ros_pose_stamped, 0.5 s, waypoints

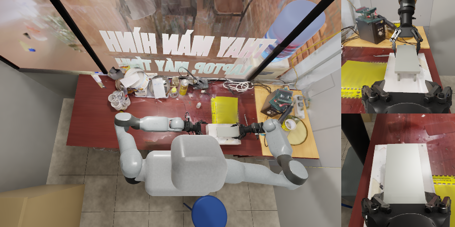R 263 -460 134, 0 57 -82, 100 0 0, 88. L 272 -257 201, 0 -87 -48, -100 0 0, 89. Camera 31 47 1413, 29 -2 -96, -1 -100 1
right_pose: {position: {x: 0.2634, y: -0.4595, z: 0.1340}, orientation: {x: -0.675, y: -0.675, z: -0.210, w: 0.211}}
right_gripper: {position: 0.0879}
left_pose: {position: {x: 0.2722, y: -0.2574, z: 0.2014}, orientation: {x: 0.609, y: -0.609, z: 0.359, w: 0.359}}
left_gripper: {position: 0.0889}

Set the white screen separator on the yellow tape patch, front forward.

right_pose: {position: {x: 0.2648, y: -0.3633, z: 0.1336}, orientation: {x: -0.676, y: -0.674, z: -0.209, w: 0.211}}
right_gripper: {position: 0.0894}
left_pose: {position: {x: 0.2866, y: -0.1372, z: 0.2445}, orientation: {x: 0.608, y: -0.609, z: 0.359, w: 0.361}}
left_gripper: {position: 0.0894}
